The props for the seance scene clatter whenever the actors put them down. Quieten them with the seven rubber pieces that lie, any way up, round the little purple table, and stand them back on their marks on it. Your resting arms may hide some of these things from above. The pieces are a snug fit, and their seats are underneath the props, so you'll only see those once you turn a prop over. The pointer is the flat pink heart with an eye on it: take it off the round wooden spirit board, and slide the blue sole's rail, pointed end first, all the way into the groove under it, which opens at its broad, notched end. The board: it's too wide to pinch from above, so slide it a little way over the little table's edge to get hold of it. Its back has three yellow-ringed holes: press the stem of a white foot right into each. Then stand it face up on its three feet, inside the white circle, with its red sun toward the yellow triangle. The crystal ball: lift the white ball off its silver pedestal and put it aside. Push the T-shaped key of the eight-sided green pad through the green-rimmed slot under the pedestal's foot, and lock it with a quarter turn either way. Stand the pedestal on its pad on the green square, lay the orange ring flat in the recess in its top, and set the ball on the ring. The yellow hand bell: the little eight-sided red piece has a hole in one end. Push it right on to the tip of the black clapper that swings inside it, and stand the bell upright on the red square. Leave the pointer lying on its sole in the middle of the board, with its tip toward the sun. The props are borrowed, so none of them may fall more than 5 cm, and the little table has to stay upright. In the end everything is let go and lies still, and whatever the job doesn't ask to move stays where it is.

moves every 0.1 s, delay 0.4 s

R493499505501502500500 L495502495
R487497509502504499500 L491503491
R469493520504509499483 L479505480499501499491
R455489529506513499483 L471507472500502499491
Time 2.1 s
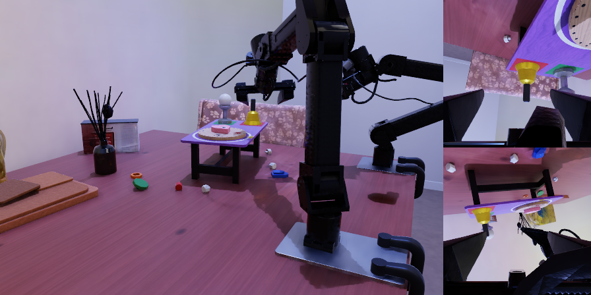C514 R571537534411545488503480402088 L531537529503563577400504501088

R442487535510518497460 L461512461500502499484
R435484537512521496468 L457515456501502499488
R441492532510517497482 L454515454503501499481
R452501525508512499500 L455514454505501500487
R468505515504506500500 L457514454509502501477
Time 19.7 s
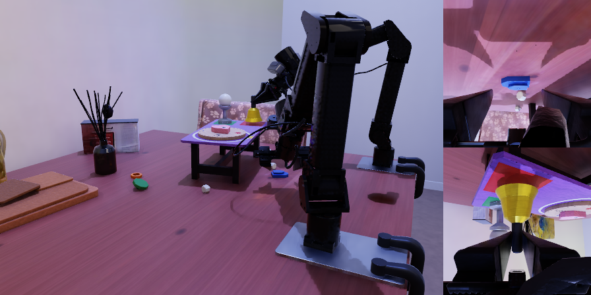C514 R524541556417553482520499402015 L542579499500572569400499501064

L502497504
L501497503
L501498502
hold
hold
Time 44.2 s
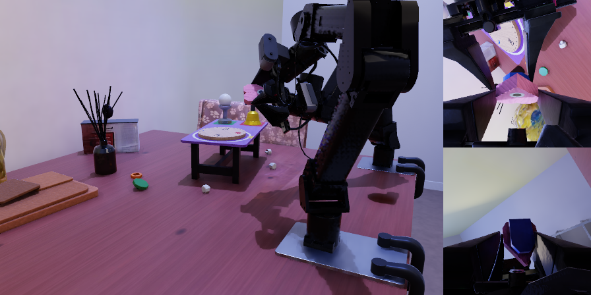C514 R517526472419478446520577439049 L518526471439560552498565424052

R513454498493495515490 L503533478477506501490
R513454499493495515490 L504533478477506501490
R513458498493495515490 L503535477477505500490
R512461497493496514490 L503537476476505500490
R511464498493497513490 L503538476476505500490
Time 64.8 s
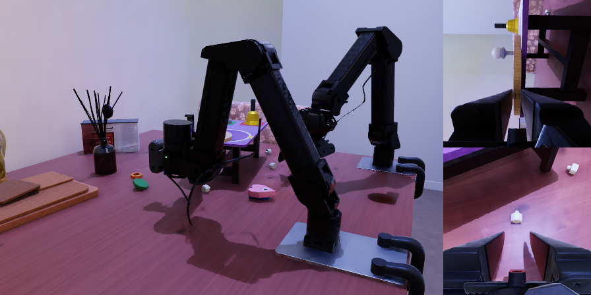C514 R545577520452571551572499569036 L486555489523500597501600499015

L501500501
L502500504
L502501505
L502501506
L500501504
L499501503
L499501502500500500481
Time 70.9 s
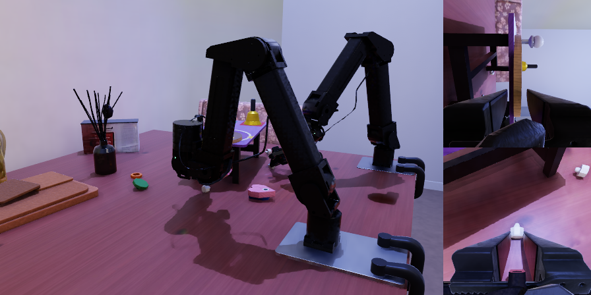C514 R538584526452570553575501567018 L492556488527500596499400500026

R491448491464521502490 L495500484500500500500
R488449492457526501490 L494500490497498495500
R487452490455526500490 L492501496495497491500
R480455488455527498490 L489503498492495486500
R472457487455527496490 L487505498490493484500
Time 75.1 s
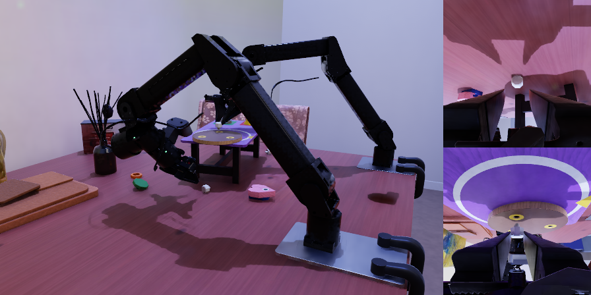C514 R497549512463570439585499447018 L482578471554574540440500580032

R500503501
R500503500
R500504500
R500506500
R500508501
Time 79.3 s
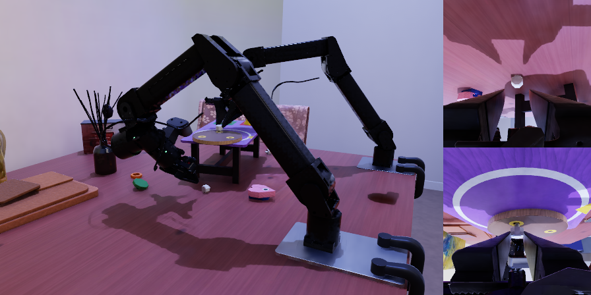C514 R498552513464572440585498447018 L482577471554574541440500580032

R498490499498499504490
R498491499498499503490
R498493499498500503490
R498494498498500503490
R498495498498499503490
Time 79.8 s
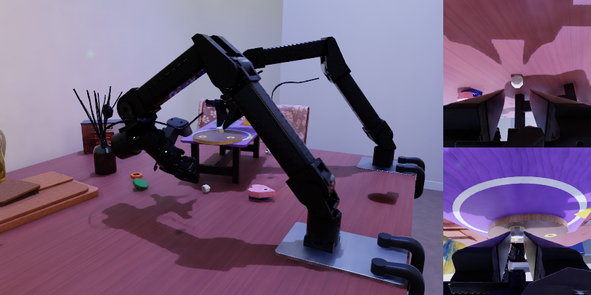C514 R498553514465572441585498447018 L482577471554574541440500580032

R498497498498499503490
R498499498498499503490
R498501498
R498503499
R498504499
R498506499
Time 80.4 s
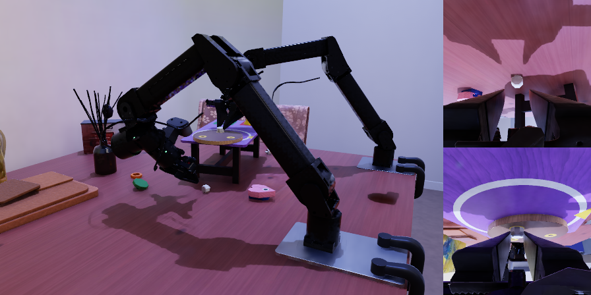C514 R498553514464572440585498447018 L482577471554574541440500580032

R498507499
R498507499
R498507499
R498507500
R498502499
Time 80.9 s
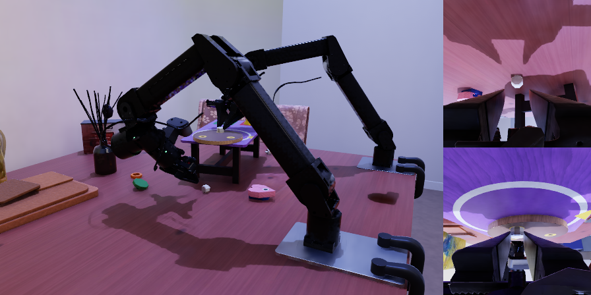C514 R499553514463569438585499447018 L482577471554574541440500580032

R498498498
R498499498
R498499498
R498500498
R498500499
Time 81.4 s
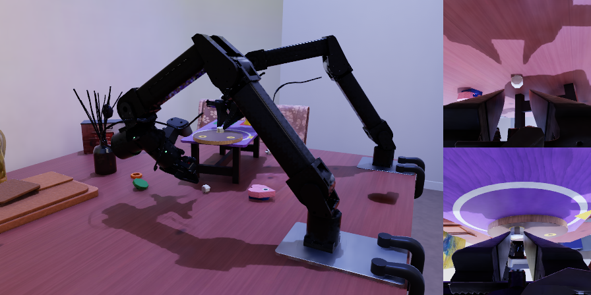C514 R498553514463570439585499447018 L482577471554574541440500580032

R498499499
R498499498
R498500498
R498499499
hold
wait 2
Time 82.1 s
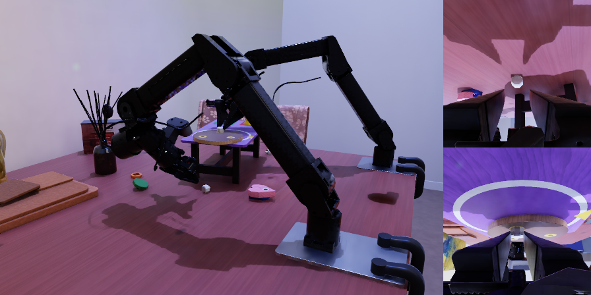C514 R498553514463571440585499447018 L482577471554574541440500580032

L503503503
R500500500 L506507505
R500500500500500500516 L510514509501499500500
R500500500500500500516 L512517511501497500500
R501500500500500500512 L510515510
R501497500 L507511509
R501497500 L503507506
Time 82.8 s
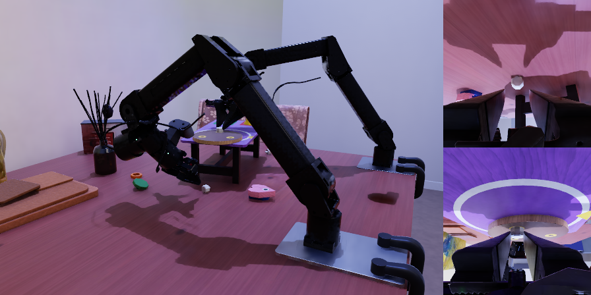C514 R498553513463570440585500447019 L483580472555573540440501580032

R501497500 L501504504
R501490500 L500502502
R501483500
R504469504501500500500 L500500501500500500467
R509462508502501498500 L500500500500500500467
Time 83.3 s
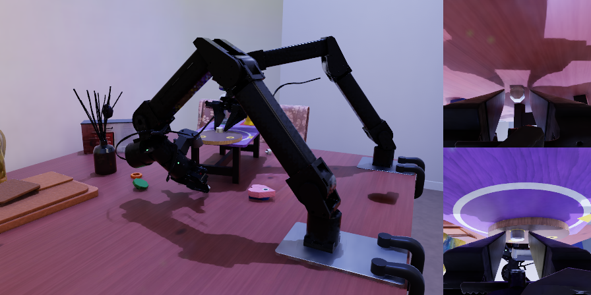C514 R498554513463571440585499447032 L488586476554573542439500579032

R525470523507503496500 L500500500500500500481
R540483535512504493500 L500500500500500500482
R552491545517508494500 L500500500500500500482
R558495548519511496500 L500500500500500500482
R558502550520515499505 L499493499
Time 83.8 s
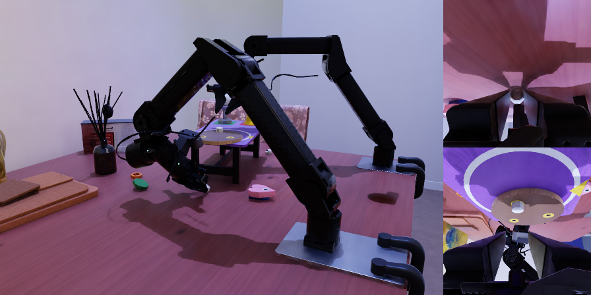C514 R500541516462572441584501446032 L488586476554573542439500579018

R555507551520519500505 L497487498
R548517552515521501500 L494476496500500501490
R543525552509522501500 L492468494499501502490
R534537552500521501500 L492459496492507514490
R527544549494519503500 L494454498484513524490
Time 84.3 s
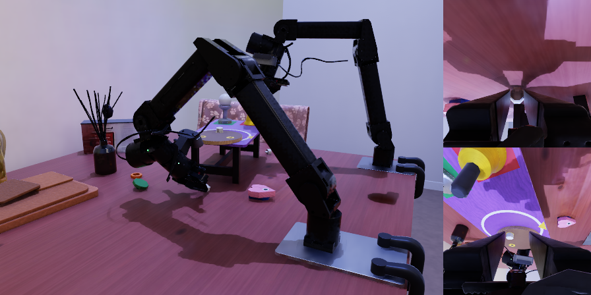C514 R527538537461587470575511434035 L488585476554573542439501579018

R519549542487517507500 L494452504479515534490
R513549536483515510500 L493455505477513538490
R503542526485511512500 L492458508476509542490
R497537517488508511500 L491458512476506543490
R491523507492503509500 L493464519479505545490
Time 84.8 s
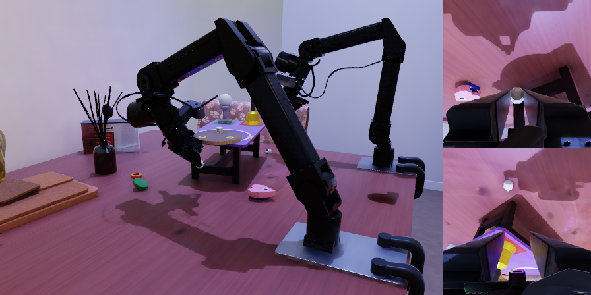C514 R548557561456589489548513413036 L484567477540587528448496586018

R489513502496502506500 L494470523481505546490
R491503499499501504500 L497477527485506543490
R495499498 L498481529488507540490
R498498499 L499497524492506532490
R499498499 L500510519496505525490
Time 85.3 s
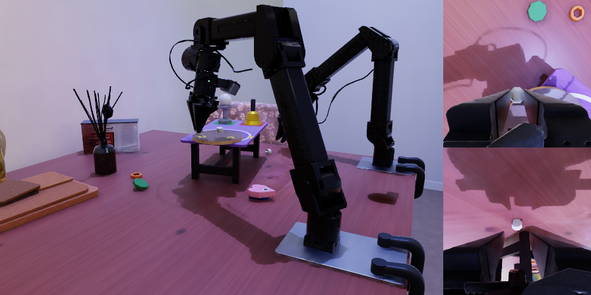C514 R550577571444580480533499406036 L483547485475597493468499595018

R499498499 L497513511499502515490
R499498500 L495509506501500508490
R499498499 L494503502502499504490
R499498499 L496500501501500503490
L496498501
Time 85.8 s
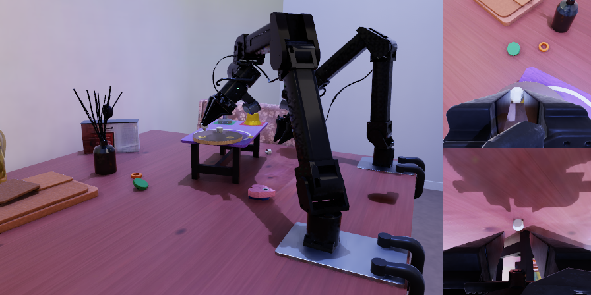C514 R549578571443579480533500406036 L486547496432572485480502598018

L496497501
L496496500
L496496500
L497497500
L498498500
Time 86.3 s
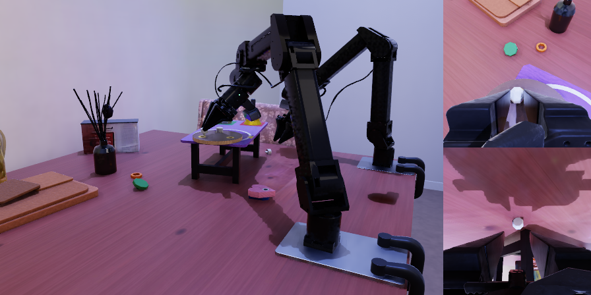C514 R549577570442579480533500405036 L486549497430570485480501598018

hold
hold
hold
hold
L500502500
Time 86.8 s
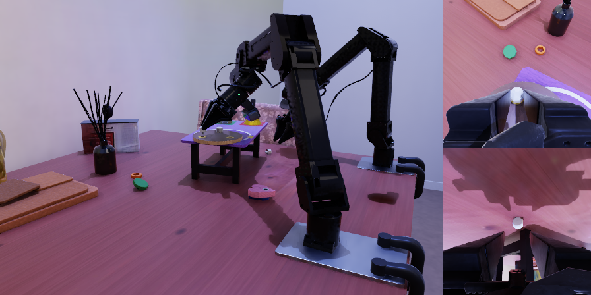C514 R549577570442579480533500406036 L485549497429568486480500598018

L499504500
L499504500
hold
L500502500
L500503500
L501504500
L500504500
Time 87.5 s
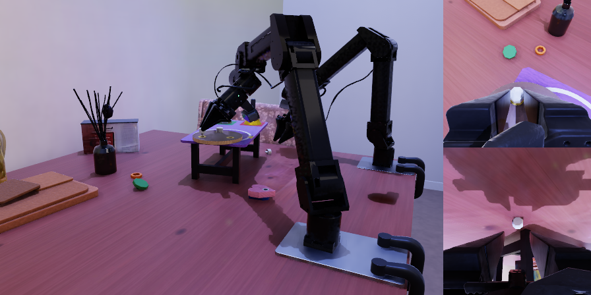C514 R549577570442579480533500406036 L485549497428568486480500598018

L500504501
L500503501
L500505500
L501506500
L501507501
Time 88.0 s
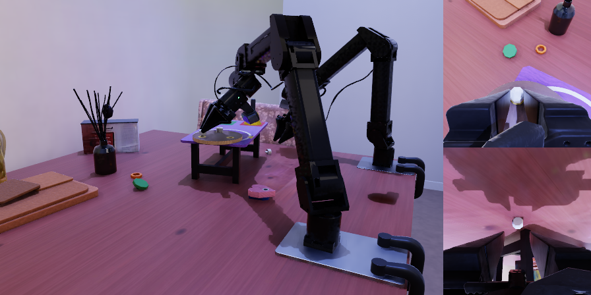C514 R549577570442579480533500406036 L485550497428568486480500598018

L502508501
L502509501
L502510501
L502510501
L502511501
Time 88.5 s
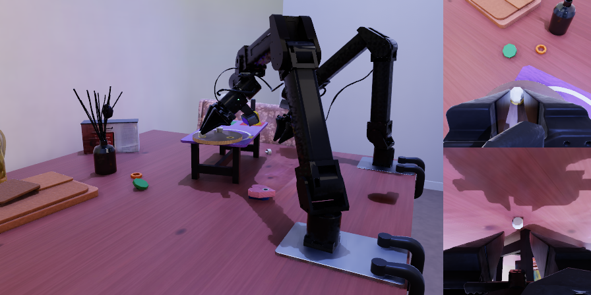C514 R549577570442579480533500406036 L485552497428568486480500598018

L502511501501499497490
L503510501501499497490
L502506501501499497490
L501502501500499497490
L501502501500499496490
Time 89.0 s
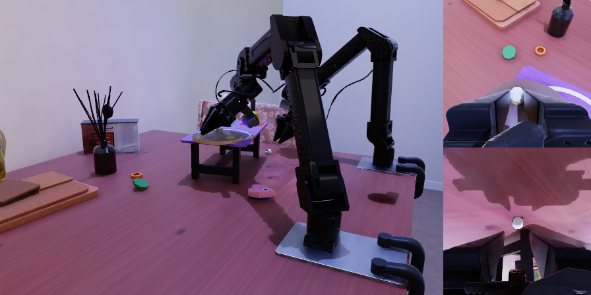C514 R549577570442579480533500406036 L484552497426566486481499598018

L501503501
L502503501
L502503501
L502503501
L502503501
L502503501
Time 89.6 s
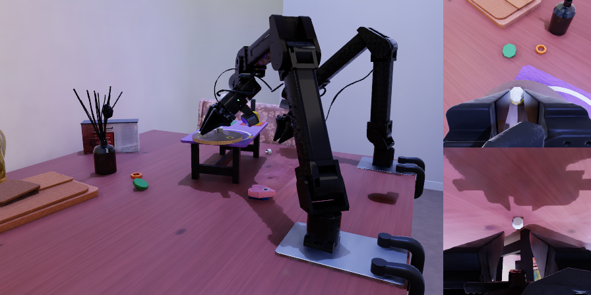C514 R549577570442579480533500406036 L484552497428568486480499598018

L501502501
L501502501
L501502501
L501502501
L501502501
hold
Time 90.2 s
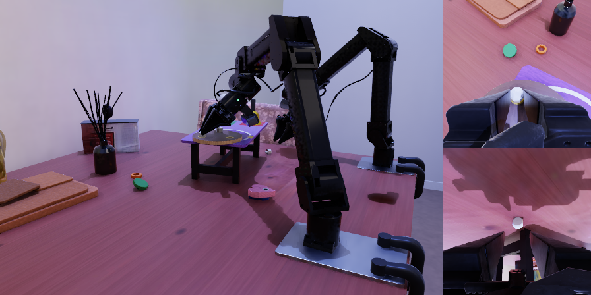C514 R549577570442579480533500406036 L484552497428568485479500598018

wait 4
R497504500 L501501500
R494508498 L500500500
R489515497 L500500500500500500515
R487521496 L500500500501500500515
R488520498 L499499500500500500512
R491516499 L497496499
R494511501 L497496499
R497508501 L498496499
R500505502 L498490499
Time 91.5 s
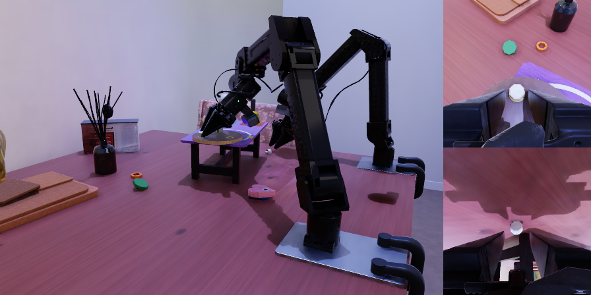C514 R544582568442578478534499406036 L485553497429569485479500598031

R501504502 L498484499
R502504502500501499464 L496471498501500501500
R502504502500501499464 L494461496
R502504502500501499479 L478469491507500497500
R502504501500501499483 L465482486511502494500
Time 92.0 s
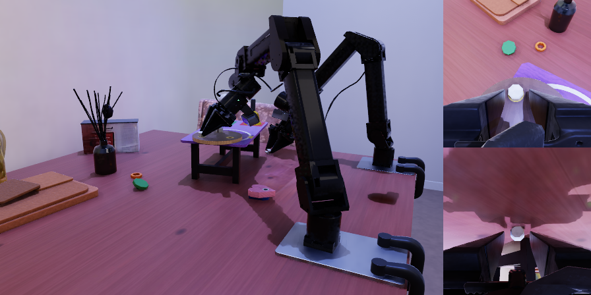C514 R542585568441578479533499406036 L485552498429569486479499598032

R502503501500501498483 L452504489516506491500
R502503501501500498483 L450520494518511490500
R502503501 L457525502517513490500
R502503500 L464522505515513493500
R504496501 L478514507510510496500
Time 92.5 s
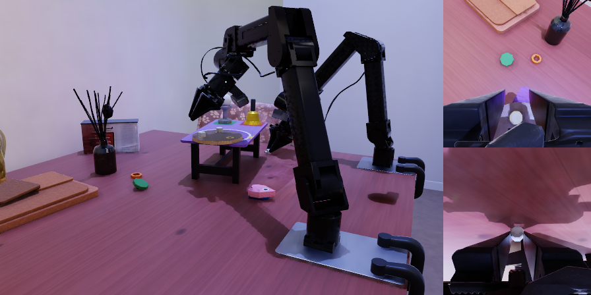C514 R541585568440577479533500406018 L475542494434575494479489597032

R505489502 L485508505506507498500
R507476501502499500490 L493502504503504500500
R505464498502497502490 L497501500
R503457483513485506490
R505458468523475507490 L499498499
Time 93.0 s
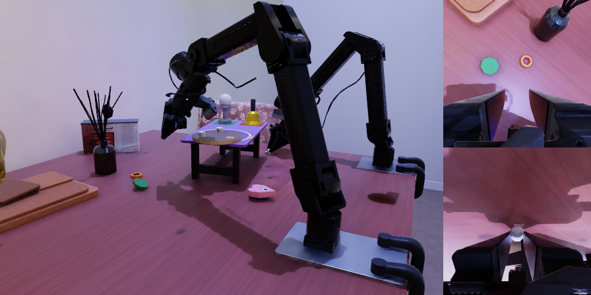C514 R542585568442579479532499405018 L458553493448583520490470595032

R503464459531467507490 L498497500
R500471457534464507490 L498497500
R494473460534463507490 L498498500
R488471461534462506490 L499498499
R479466460533461505490 L499498499
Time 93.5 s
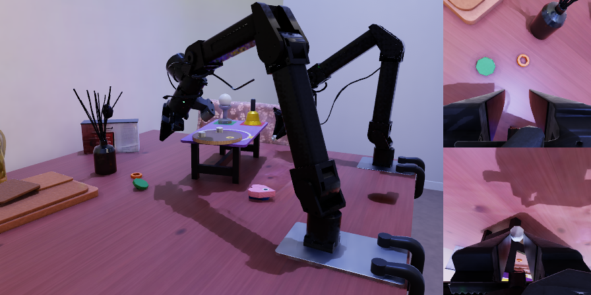C514 R546570561443581485550520416018 L458554494449583523492469595032

R472462458533460504490
R466464455534461502490
R464468453534462501490
R462472455536465504490
R460475457537466507490
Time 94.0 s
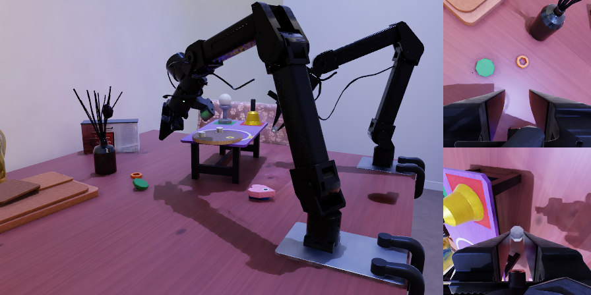C514 R541558542444583496582554482018 L457553494448582523492469595032

R458477456537466508490
R455476453537466509490
R458481450536468509490
R463486449535470508490
R473500459527476506490
